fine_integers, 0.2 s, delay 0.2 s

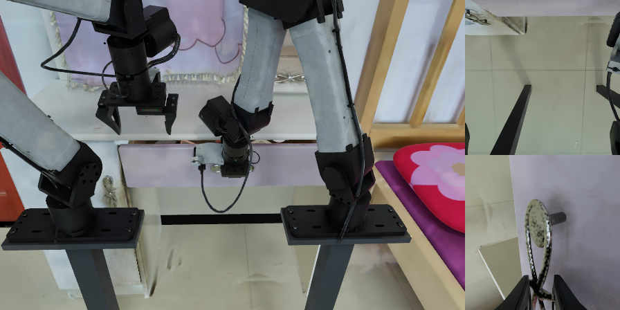R 291 -51 -87, 57 -1 -82, 82 0 57, 18. L 183 141 92, 25 1 -97, 0 -100 -1, 98. Camera -411 -3 413, 84 -5 -55, -5 -100 3
29071,-5108,-8654,18763,18745,5743,1805,18257,14051,9183,-31090,-29,-3900,9820

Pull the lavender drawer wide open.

22499,-5440,-8827,18808,18703,5535,0,18257,14051,9183,-31090,-29,-3900,9820
